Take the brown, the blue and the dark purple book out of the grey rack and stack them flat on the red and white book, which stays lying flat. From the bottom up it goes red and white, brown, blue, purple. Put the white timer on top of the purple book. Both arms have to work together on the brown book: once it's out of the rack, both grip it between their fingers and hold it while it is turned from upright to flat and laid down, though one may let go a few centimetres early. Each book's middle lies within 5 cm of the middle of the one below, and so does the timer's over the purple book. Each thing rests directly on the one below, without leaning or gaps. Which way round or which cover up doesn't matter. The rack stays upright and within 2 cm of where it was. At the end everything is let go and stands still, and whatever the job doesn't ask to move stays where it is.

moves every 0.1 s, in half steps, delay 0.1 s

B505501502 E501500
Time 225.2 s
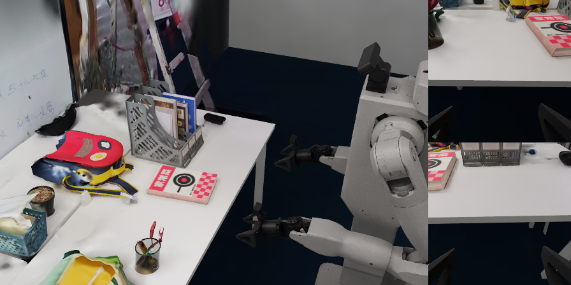C534 R572820690413536535537500593089e718808625 L525818577412534534536500593089e676809524 E500542

R502496499 B509502501
R504496499 B514503501
B517504500
B519505500
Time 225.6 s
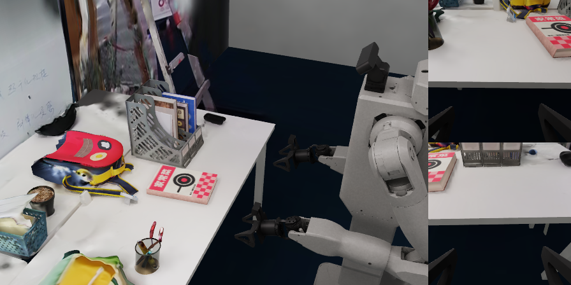C534 R570820691413536535537500593089e716808626 L524818577412534534536500593089e674809525 E500542

B519506500
B519506500
B519506500
B519506500
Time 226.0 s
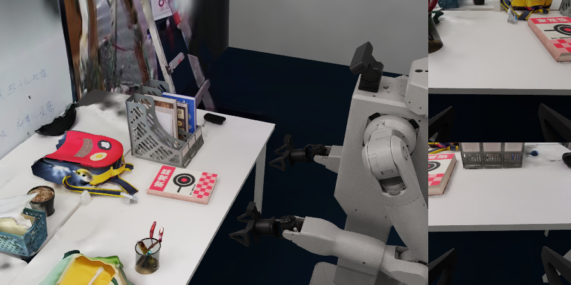C534 R566820691413536535537500593089e711808627 L519818578412534534536500593089e670809526 E500542

B519506500
B519506500
B519506500
B519505501
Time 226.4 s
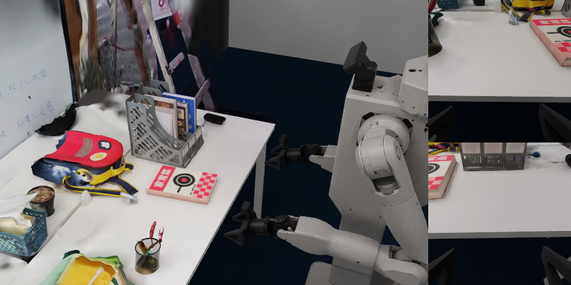C534 R561820692413536535537500593089e706808627 L514818579412534534536500593089e665809526 E500542

B519505500
B519505500
B519506500
B519506500
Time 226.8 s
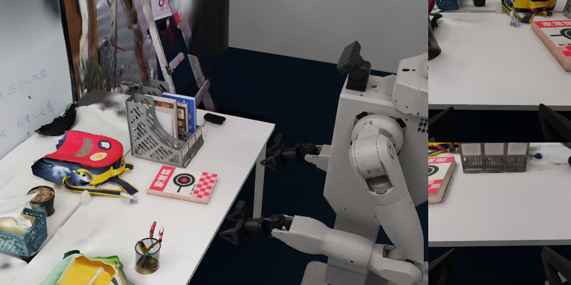C534 R556820693413536535537500593089e702808628 L509818579412534534536500593089e660809527 E500542

B519506500
B518506500
B518506500
B518506500
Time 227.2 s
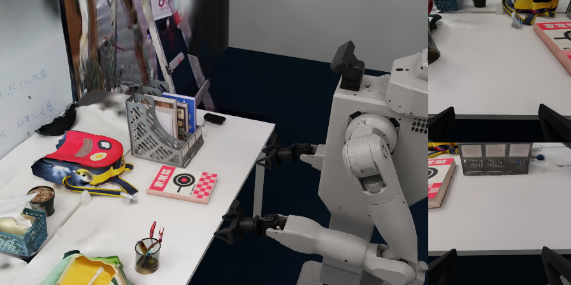C534 R551820693413536535537500593089e697808629 L505818580412534534536500593089e655809528 E500542

B519506500
B519506500
B515504500
B510503500
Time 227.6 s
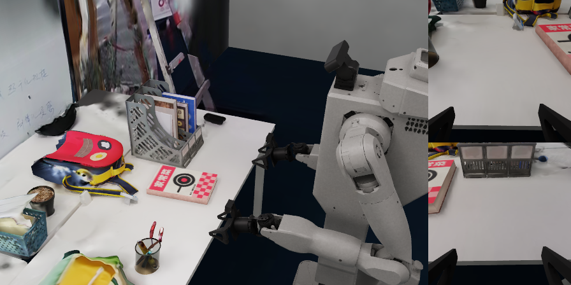C534 R547820694413536535537500593089e693808629 L500818581412534534536500593089e651809528 E500542

B505502500
hold
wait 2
R467468513499500496495
R435434526498498494495
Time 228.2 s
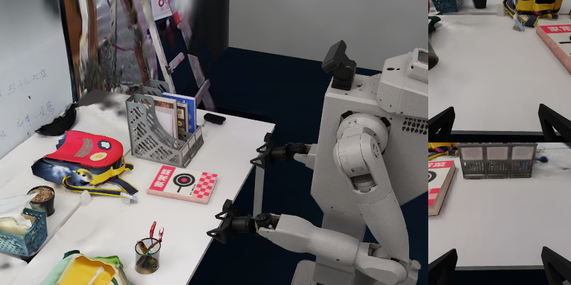C534 R545821694414538534537501593088e689809631 L499818581412534534536500593089e649809529 E500542

R406400535499498498491
R399386538500498500493e374542573
R403398536498498494490e367534578
R400396540500498494494e356528583
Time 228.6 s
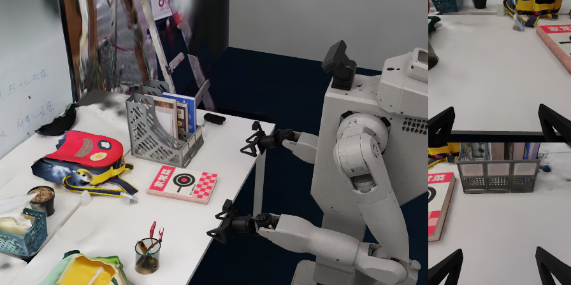C534 R532808700415542533537501593075e673815639 L499818581412534534536500593089e649809529 E500542

R394386542500498494490e346518595
R386380543500498494493e387484747
R381376547499498492492e392450809
R408402545503498490500e421442785
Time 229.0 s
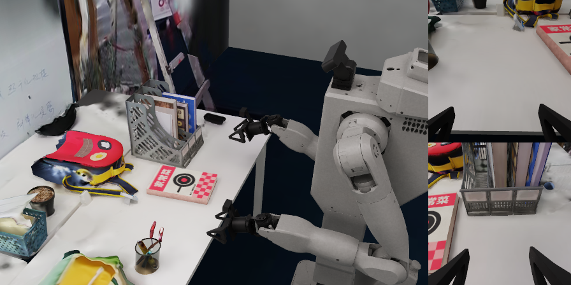C534 R519794703415543531536503593062e657817654 L499818581412534534536500593089e649809529 E500542

R399394555503498486500e397420788
R384380561502498482500e370394790
R404394557504498483500e389396752
R395382567504500483500e370380736
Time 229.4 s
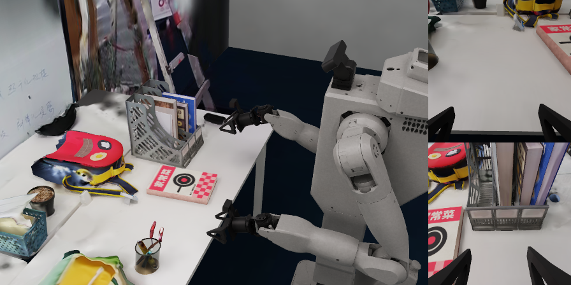C534 R508785705416545529534505594059e648813679 L499818581412534534536500593089e649809529 E500542

R418404560505500485500e398386699
R404394566505502485500e380376681
R391382571502502484500e364362668
R409398564504502488500e391376642
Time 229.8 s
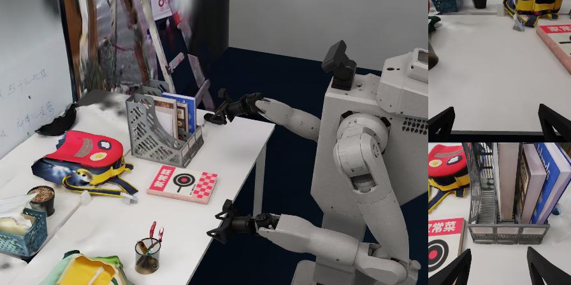C534 R497775709417549527533503594059e636803700 L499818581412534534536500593089e649809529 E500542

R395390567501502487500e375366629
R414406560503502490500e403378614
R400396568503502490500e387372596
R393404566501502491500e388376581
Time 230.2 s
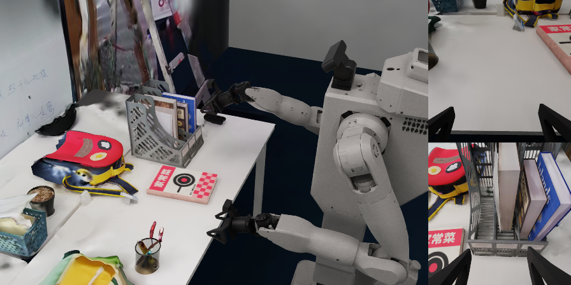C534 R487767713419553526532502595059e624791712 L499818581412534534536500593089e649809529 E500542

R386412566501504491500e388380566
R386422565500502494500e393384555
R404434555500502496500e414394549
R413454552e431404544
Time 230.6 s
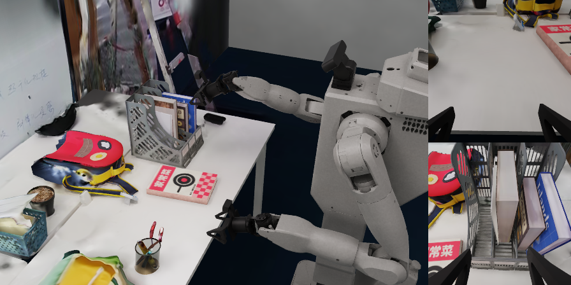C534 R475760719422556526532500595059e612779720 L499818581412534534536500593089e649809529 E500542

R426472546e449418540
R443486540e465432531
R463492532e480450525
R478492521
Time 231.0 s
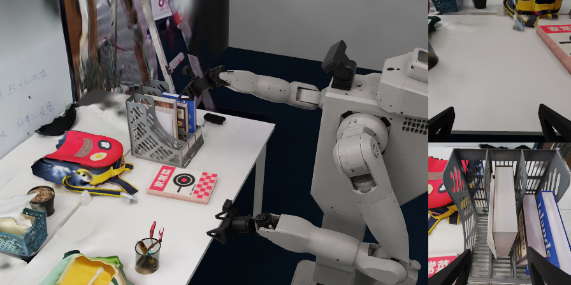C534 R463758724422557526532500595059e604767726 L499818581412534534536500593089e649809529 E500542

R484498513
R486504508e494468517
R487508505e496462523
R487496511
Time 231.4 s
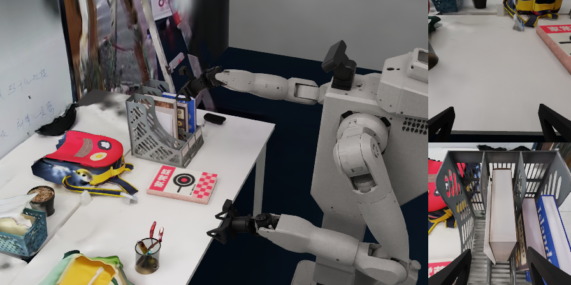C534 R460761724423558526532500595059e603763728 L499818581412534534536500593089e649809529 E500542

R486482525
R492492512
R496498501e498476512
Re501476513
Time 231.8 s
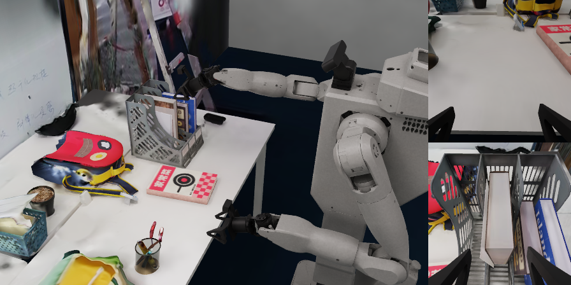C534 R458760727423557527533500595059e603759729 L499818581412534534536500593089e649809529 E500542

R498490507
R499484513
R499490509
hold
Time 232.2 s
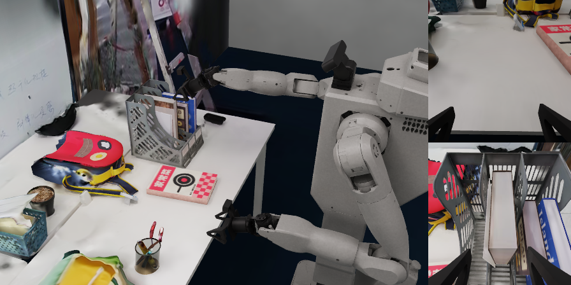C534 R458759727422557527532500595059e603757731 L499818581412534534536500593089e649809529 E500542

hold
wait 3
R478520509
R458536519502502499500
R456538519
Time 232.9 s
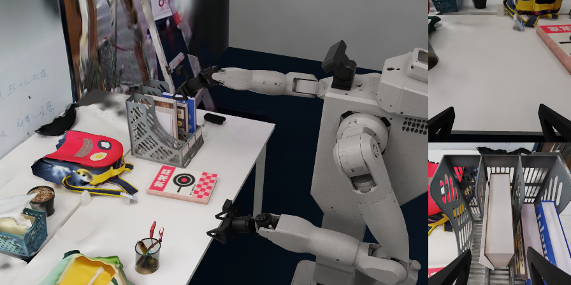C534 R455761730423557528533499594059e602757731 L499818581412534534536500593089e649809529 E500542

R460528501
R465520505e476484494
R470514505e480480499
R476506510
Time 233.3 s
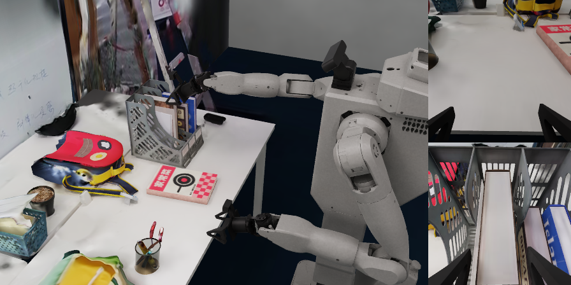C534 R448769731423557528533498594059e596756728 L499818581412534534536500593089e649809529 E500542

R485498506
R487500499
R486506497
R487508499
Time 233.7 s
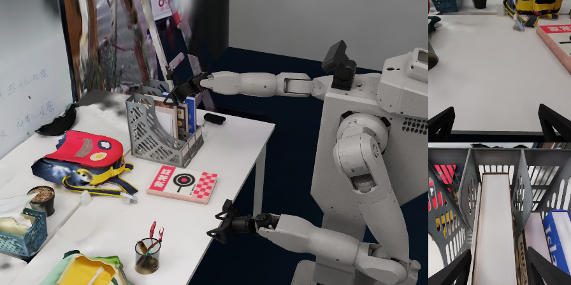C534 R445769733423557528534499594059e594754727 L499818581412534534536500593089e649809529 E500542

R487508501e492490501
R487508499e492488501
R486502501
R490498502
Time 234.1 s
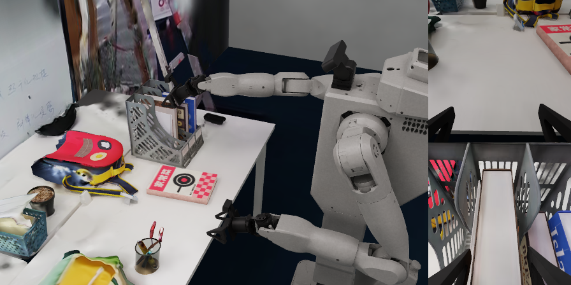C534 R443772734423558529533498594059e593753727 L499818581412534534536500593089e649809529 E500542

R494498496
R497500493501498502460
R498500494501498502460
R499498498500500500460
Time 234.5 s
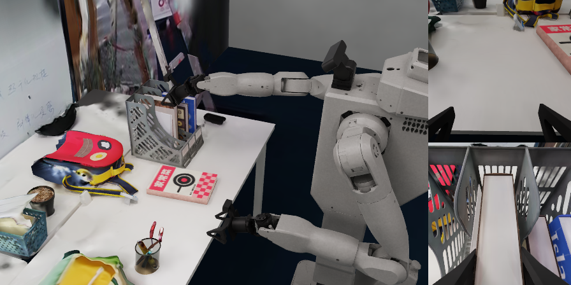C534 R442772734423557528533499594043e592752726 L499818581412534534536500593089e649809529 E500542

R500500500500500500460
R501502497500500500460
R501502497500500500460
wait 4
R504478505
R508456510
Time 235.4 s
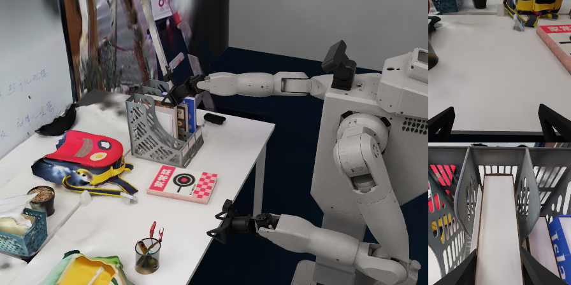C534 R442772734423557528533499594043e592752727 L499818581412534534536500593089e649809529 E500542

R511440506
R513420506
R512398502503502507490
R509378501503502512490 Le495500487
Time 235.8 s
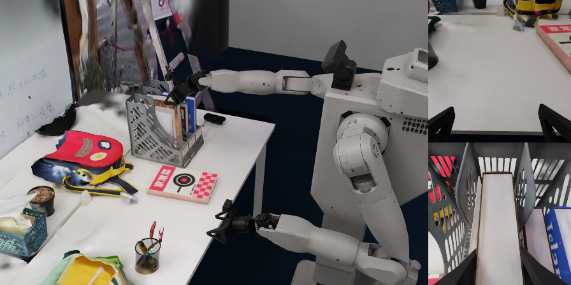C534 R446770733426562527532498595042e593751728 L499818581412534534536500593089e649809528 E500542

R506366500503500514490 Le494500485
R501392504503500512490e504454522
R512402504502502510490e510454526
R525396503502504510490
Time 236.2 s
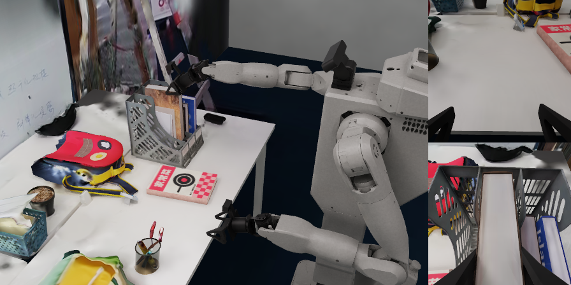C534 R449756731425562526532499595042e595746731 L498818581412534534536500593089e649809527 E500542

R530384501504502511490
R514404503503502512490
R529428497503502512490e528464528
R552446490504504509490e549468537
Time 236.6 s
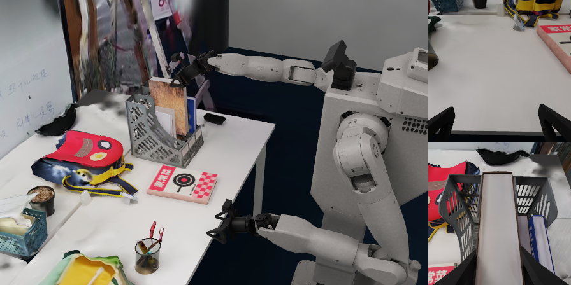C534 R454746730425561527532498595042e599742735 L498818581412534533536500593089e649809527 E500542

R570448485501500508490
R543442500503502512490
R543448505504504511490 L494484507497508499500
R555456498504506509490e550472528 L486466514495516498500
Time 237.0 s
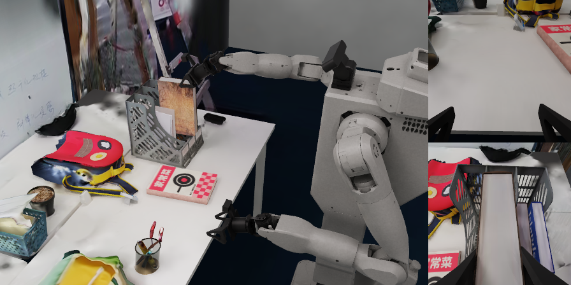C534 R465744726425561526531498595042e608739741 L499819581413535534536500593089e648809526 E500542

R567462480501500508490e560466532 L479450517496522500500
R544454491501500508490 L481458512497514503500
R541442501503504512490 L484464508496512501494
R553442498505506513490 L486464514495518498494
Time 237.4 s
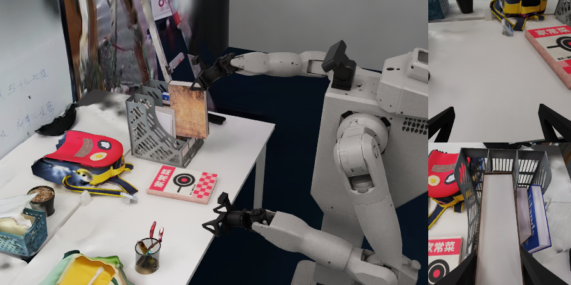C534 R477745722426562525531498595042e617736745 L495812584417537542546502589088e639810520 E500542

R567452489503502512490e559466524 L483454517495522498500e434504453
R545464493501502508490e542464520 L482458509497514503500
R543458494503500507490 L482460509494514502500
R549442487505498513490 L486464514495518498500
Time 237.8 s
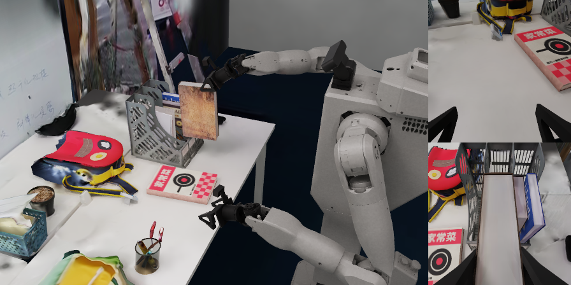C534 R488745718426562525531499595042e626732749 L493805586423540551556504582083e629811513 E500542

R560446478505496513490 L481454518495520498500
R539458491502500510490 L482458509497512503500
R522474479501486508490 L481454512494516502492e428490459
R515478457501472508490e533478508 L480448521493526498492e400480443
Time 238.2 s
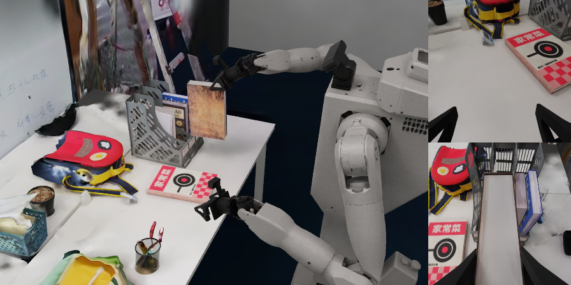C534 R498742713424561522527499596042e634730751 L490798590430542558565505575081e617810508 E500542

R511474472503480507490e526476507 L480454514494522500500
R501470474503478507490 L468438511493520503500
R485462474505472513490 L476442520492526497500
R486464480501482513490 L482460516495520498500
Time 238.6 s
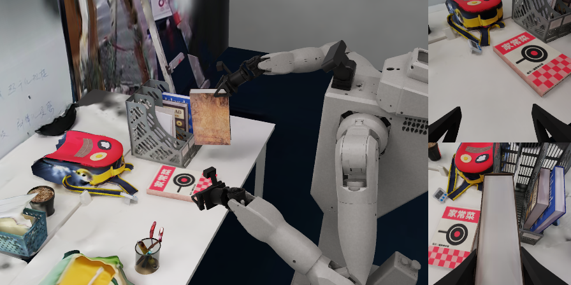C534 R500745704421561506507499600042e638728751 L488789594442546567578506563075e601807500 E500542

R486474480500482506490 L469446508493516505493e409458454
R479480474503472507490 L478448520493524498493e391442448
R482476477499480509490 L482460516492522497500e408446452
R478476476499480509490 L466434507493522503500e393436458
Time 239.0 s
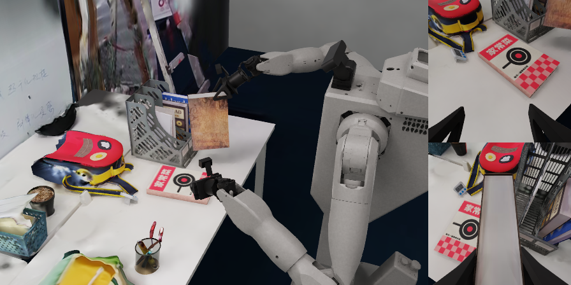C534 R499747698422562491489500599042e638728751 L486782599454549574586505550068e585800493 E500542

R473478470502472510490 L467432515492526501500
R478476472499478509490 L479454513494518500500
R476476473499480509490e478484500 L472446511492518501500e412430472
R472476466499470509490e471482498 L476442520492528497500e398410471
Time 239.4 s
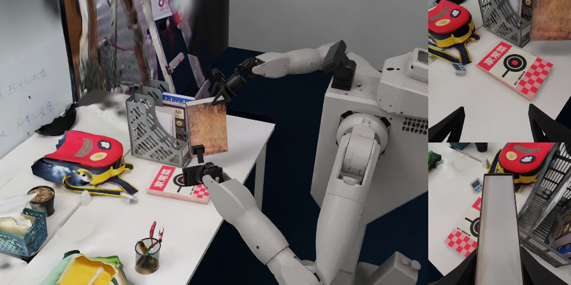C534 R497750693425562478472500596042e635729751 L481771601464552577592508537068e567789487 E500542

R473462474497478510490 L479454513493522498500e418420472
R468460474501480513490 L461428509493522503500e406410481
R465470466501470513490 L464420517492528501500
R475472474497478510490 L474440515494522500500e425422495
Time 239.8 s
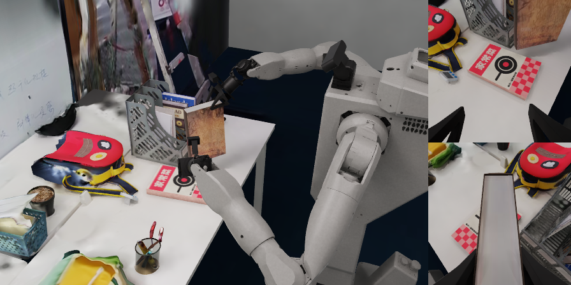C534 R494752687430562464454500589042e631728750 L479764604477557579597506523068e553777483 E500542

R472474466497478508490 L469430521494526500500e416412505
R470472456497468510490 L466418522491532499500e405402516
R472468468495478510490 L468428517494526500500e423418513
R469470465496476512490 L465416525493532498500e412410528
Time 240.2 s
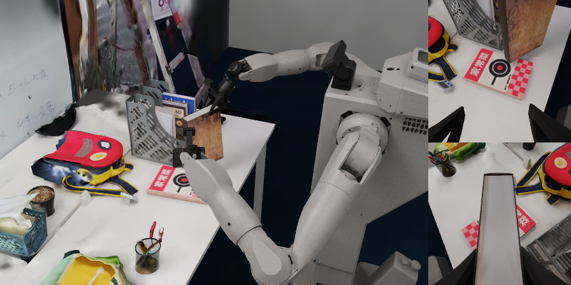C534 R491755681439563451439502579042e624728749 L476758608489560580599505510068e543767484 E500542

R469474459497466510490e451482489 L462408530491538499500e402404545
R466480451496462506490e437484482 L458398540488544498500e393400566
R461474444497462510490 L454388548487550499500e383392585
R463468444494462511490 L457392566486554497500e379394608
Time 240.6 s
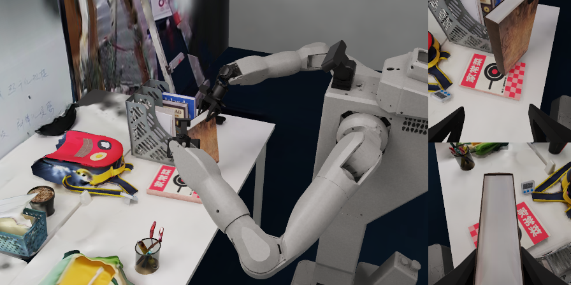C534 R488760674452563439423502563042e615727746 L474751611500562579600503497068e534759488 E500542

R467472449495464509490 L463398579486556497500e379396623
R475474463496476506490 L469408579486552497500e392402618
R479470469496482506490 L476430576488544498500e408418605
R482464477495484509490 L484448573489536500500e426434591
